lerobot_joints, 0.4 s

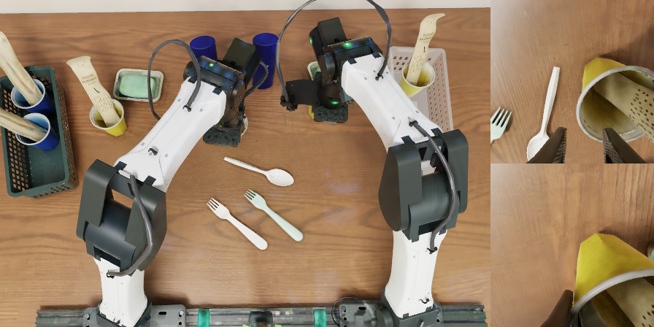R joints 16 125 103 -63 1 -71, 429 -145 88, 9 -1 -100, 99 -9 9, 5. L joints -28 117 99 -66 -1 -109, 373 64 120, 10 -2 -99, 98 -14 10, 25. Camera 41 30 900, 32 0 -95, -2 -100 0
{"right_j1.pos": 16.2, "right_j2.pos": 125.5, "right_j3.pos": 103.3, "right_j4.pos": -62.9, "right_j5.pos": 0.9, "right_j6.pos": -70.9, "right_grip.pos": 6, "left_j1.pos": -28.1, "left_j2.pos": 116.9, "left_j3.pos": 99.0, "left_j4.pos": -66.0, "left_j5.pos": -1.4, "left_j6.pos": -108.8, "left_grip.pos": 27}

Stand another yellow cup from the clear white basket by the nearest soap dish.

{"right_j1.pos": 16.2, "right_j2.pos": 126.1, "right_j3.pos": 101.0, "right_j4.pos": -60.0, "right_j5.pos": 0.9, "right_j6.pos": -70.8, "right_grip.pos": 0, "left_j1.pos": -28.3, "left_j2.pos": 117.5, "left_j3.pos": 96.3, "left_j4.pos": -63.0, "left_j5.pos": -1.4, "left_j6.pos": -109.3, "left_grip.pos": 28}
